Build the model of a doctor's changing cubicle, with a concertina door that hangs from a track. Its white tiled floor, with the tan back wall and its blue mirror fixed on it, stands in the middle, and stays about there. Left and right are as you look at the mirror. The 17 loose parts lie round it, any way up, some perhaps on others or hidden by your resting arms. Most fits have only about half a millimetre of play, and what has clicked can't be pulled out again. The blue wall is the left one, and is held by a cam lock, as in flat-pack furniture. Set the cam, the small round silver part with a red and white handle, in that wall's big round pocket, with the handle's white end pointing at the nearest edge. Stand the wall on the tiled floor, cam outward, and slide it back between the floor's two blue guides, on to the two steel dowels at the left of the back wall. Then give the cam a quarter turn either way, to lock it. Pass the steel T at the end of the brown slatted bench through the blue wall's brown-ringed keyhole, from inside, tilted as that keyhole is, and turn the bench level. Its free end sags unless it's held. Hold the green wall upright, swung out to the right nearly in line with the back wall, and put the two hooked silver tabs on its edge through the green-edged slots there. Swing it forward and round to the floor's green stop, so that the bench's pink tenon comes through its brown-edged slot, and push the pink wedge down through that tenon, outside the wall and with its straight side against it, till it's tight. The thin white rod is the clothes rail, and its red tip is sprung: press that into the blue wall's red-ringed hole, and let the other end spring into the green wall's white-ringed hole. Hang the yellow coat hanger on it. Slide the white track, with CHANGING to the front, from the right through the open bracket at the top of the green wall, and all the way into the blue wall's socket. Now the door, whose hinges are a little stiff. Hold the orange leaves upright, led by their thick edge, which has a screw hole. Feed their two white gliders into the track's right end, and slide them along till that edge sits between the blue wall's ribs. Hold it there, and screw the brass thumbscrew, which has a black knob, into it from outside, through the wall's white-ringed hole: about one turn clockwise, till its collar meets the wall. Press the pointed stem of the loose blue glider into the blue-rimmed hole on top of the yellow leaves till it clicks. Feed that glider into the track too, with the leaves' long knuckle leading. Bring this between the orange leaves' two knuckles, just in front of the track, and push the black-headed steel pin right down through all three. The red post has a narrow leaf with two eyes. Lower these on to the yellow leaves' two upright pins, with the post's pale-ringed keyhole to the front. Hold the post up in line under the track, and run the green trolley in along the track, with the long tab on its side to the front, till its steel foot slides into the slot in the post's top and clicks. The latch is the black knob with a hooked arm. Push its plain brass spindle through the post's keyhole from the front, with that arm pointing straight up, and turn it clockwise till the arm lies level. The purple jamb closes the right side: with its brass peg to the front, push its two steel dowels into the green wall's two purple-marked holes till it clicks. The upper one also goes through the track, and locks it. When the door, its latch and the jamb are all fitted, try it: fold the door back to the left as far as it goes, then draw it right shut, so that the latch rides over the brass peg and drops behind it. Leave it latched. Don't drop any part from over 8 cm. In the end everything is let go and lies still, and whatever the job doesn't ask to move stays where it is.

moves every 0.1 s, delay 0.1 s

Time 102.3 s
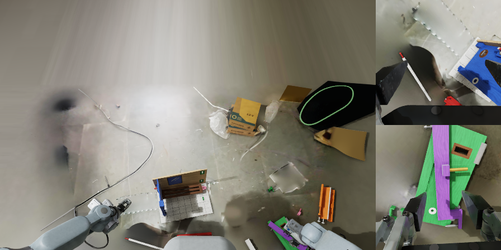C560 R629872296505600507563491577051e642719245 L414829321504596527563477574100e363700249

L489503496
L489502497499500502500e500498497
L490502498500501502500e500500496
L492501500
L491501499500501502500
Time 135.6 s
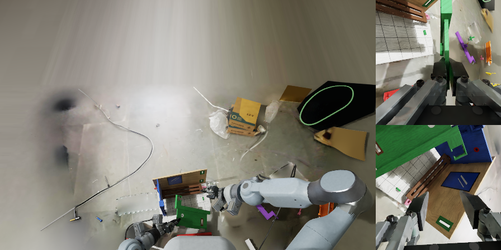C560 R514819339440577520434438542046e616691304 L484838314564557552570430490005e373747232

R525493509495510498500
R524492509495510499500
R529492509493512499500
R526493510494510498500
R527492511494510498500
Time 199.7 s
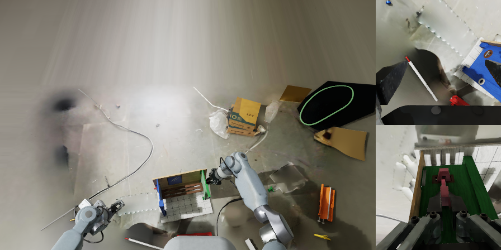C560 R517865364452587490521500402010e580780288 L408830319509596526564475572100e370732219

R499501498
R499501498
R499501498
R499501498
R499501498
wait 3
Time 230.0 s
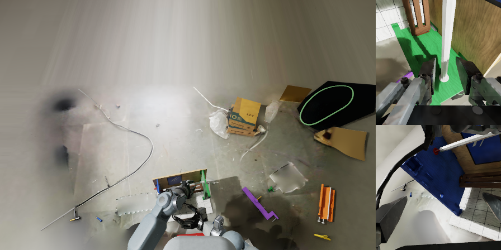C560 R482837324423537552564552557101e601780223 L502837359539576551482452586029e426792243

hold
hold
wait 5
R514504500499497497469 L497493496
R529508500498494495469 L494486491
R538508504499493493477 L492482489
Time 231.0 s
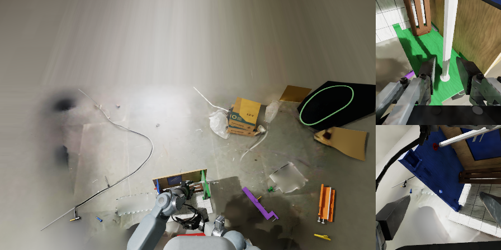C560 R487840322422541547563551559076e605778224 L501836357539577551482452586029e425792242

R522502505500495496494 L495488493
R521502503499495496500 L495488493
R528505501498493494500 L494486490e501500489
R538507504498493492500 L492482489e502500487
R523502505499496496500 L496487493
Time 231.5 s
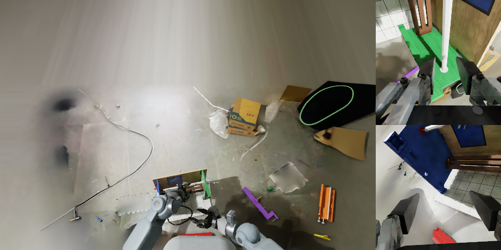C560 R502844321422551536561547564071e615771230 L497829352539577551482452586029e421791238

R522503504499496496500 L486490492501502501540
R529506501498494494500 L474491487501503502540
R538508503498493492500 L467488486501503502540e482490478
R523503504499496496500 L481492491501502501540e494495485
R523504504499496496500 L480491491501502501531
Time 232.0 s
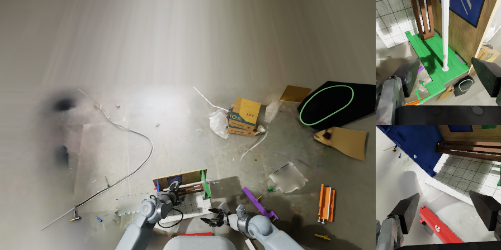C560 R515847321424559528559544568071e623763235 L487824347539577551487450586082e415787231

R529506501498494494500 L474489487501503502518
R538508503497493492500e517479519 L466487486501503503506
R523504503498496495500e512485515 L480491491
R524504502499496495500 L480492492501501501500
R529506498498494494500 L477492488501503502500
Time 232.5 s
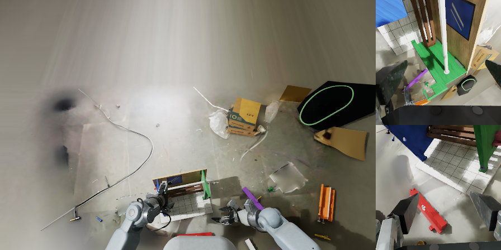C560 R528849320427566517555542572071e629756241 L476820342541577549492449586100e407782225

R538508501497493491500 L468491487501503503500
R523504503498496495500 L481494492
R522504503499496495500 L482497493501501502500
R530506499498495493500e508485513 L480498491501502502500
R538507501497494492500e509482515 L474498491501502503500
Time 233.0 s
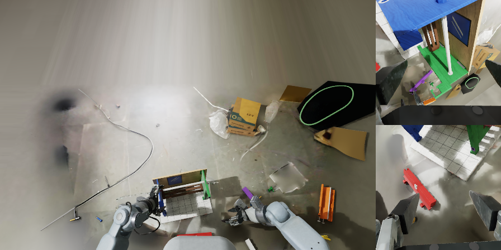C560 R543853319434575507553539576071e632751245 L464817337540578549498448585100e400775218

R524504502498496495500 L483499495
R523504502498497495500 L483501495500501502500
R530505499498495493500 L479502492501502502500
R539507501498494492500 L472504491501502503500
R523504502498497495500 L481504494
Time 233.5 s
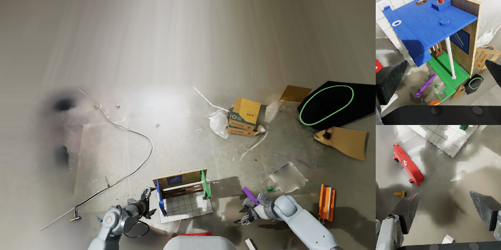C560 R558855318443582498550537579071e635745250 L454818333539578548503446584100e396769212

R522504502498497495500 L478506494500501503500
R529505499498495493500e503490512 L471508491501503503500
R537506501497495492500e503488513 L463512489501503504500
R525503501498496495500 L474509492
R523504502498496495500 L476509492500501502500
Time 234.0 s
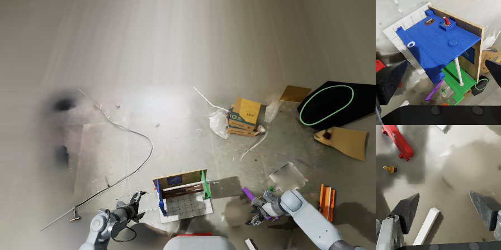C560 R572858317452587490548535580071e636742254 L441821330537579548509445583100e393762205

R530505499498495493500 L471510490501503503500
R536506502498495492500 L462513488501502504500e503490484
R523503501498497495500 L475509492e505496490
R523503502498497495500 L475508492500501502500
R529505499497495493500 L471508490501503503500
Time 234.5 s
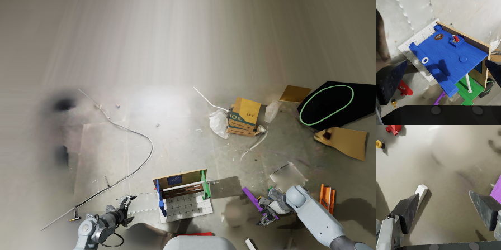C560 R586860315463591482545534583071e636741257 L430824326537580548516444581100e393758199

R536506501497495492500 L462511488501503503500
R521503502498497495500 L475508491
R521503502498496495500 L474508492500501503500
R528504500497494493500e499496511 L470507490501503503500
R535505501497495492500e499495512 L462510488500503503500
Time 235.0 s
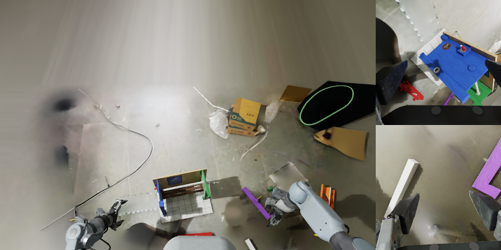C560 R601863314476594474541534584071e635741261 L416828322536580548523443578100e392753196

R523503501499497495500 L473508491e489482498
R523503500498496495500 L488504496e488482500
R530505499497494493500 L498502498
R536505501497494491500 L499502499
R521503501498497495500
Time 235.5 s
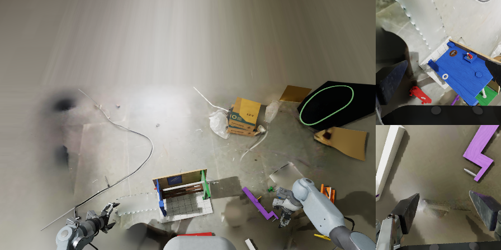C560 R617865313491594468538533586071e634740265 L409830320535581547526443578100e388747196

R521503501498497495500 Le491487501
R529504500497495493500 Le489484502
R535505500496494492500e495498516 L500502498
R522503501497496495500e497496513 L500502498
R524502502498496494500
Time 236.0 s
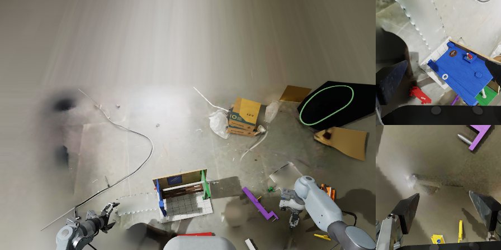C560 R630867312503593462535534587071e633741270 L409830320535581547525443578100e385744197

R531503501497495493500 Le494490501
R536504499496494492500 Le492488502
R522503501498496494500 L500502498
R521503501498496494500 L500502498
R529504501497495493500
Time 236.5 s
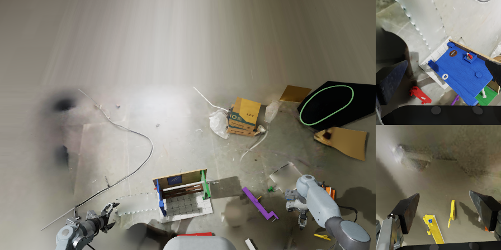C560 R644869311518589459531535588071e630741275 L409830320535581547525443578100e383741198

R533504499496495492500e492501516
R523502499497497494500e494498514 Le495492501
R519501501498496495500 Le494491502
R518502502498496496500
R517502501498497496500
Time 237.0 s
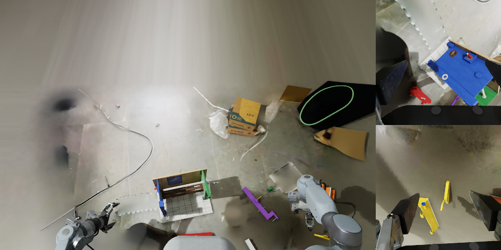C560 R657870310530584455529537588071e628743280 L409830320535581547525443578100e382739198

R514501501499498496500
R512501501499498497500
R509501502499498498500
R507501502500498498500 Le496493501
R507501502500498498500 Le496493502
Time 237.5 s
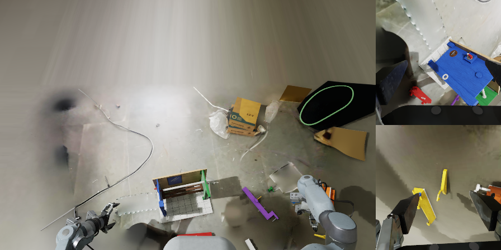C560 R662870309535582455528537589071e626744282 L409830320535581547525443578100e382739198

R506501501499498498500e497498508
R507501501e496498508
R505500502
R502500502
R499500502
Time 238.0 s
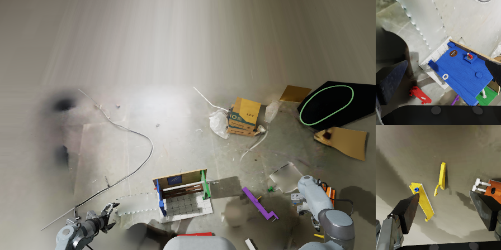C560 R665871309538580454527538589071e625744283 L409830320535581547525443578100e381737199

R498500502
R498500502
R498500502
R498501502
R498501502
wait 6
R502506495508500498479
R503511490515500498479
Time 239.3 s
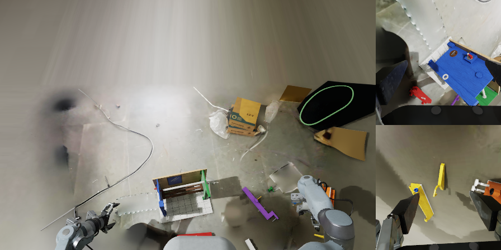C560 R666872311539582459527532591065e626743281 L409830320535581547525443579100e381737199

R500509485509500500485
R496508488508500500500
R496508494511500499500
R500506487509500499500
R498506490507500500500
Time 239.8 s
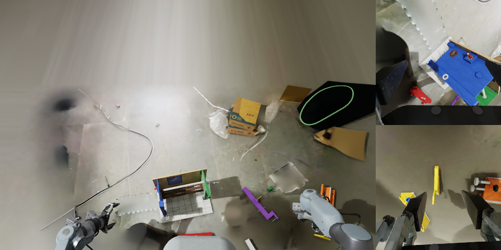C560 R667876305542587475528513595051e634738270 L409830320535581547525443579100e381737199

R496504493506500498500
R497503493507501496500
R495504491508501496500
R496503490507500496500
R497502493503500498500
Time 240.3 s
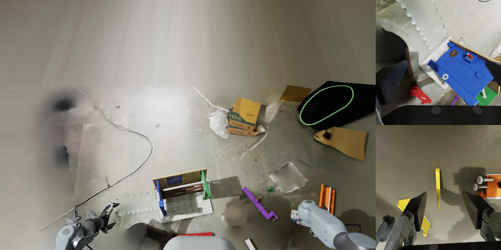C560 R666877303548587487529498596051e636736264 L409830320535581547525443579100e381737199

R497501496
hold
hold
hold
R506509497500500500477
R512518495500500501477
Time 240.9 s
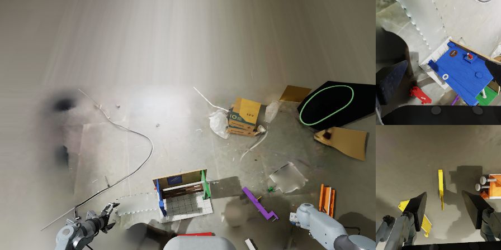C560 R666879302547587487529498596044e636737263 L409830320535581547525443579100e381737199

R511514495500501500483
R511511496500501499495
R509513498
R509513497
R509510498
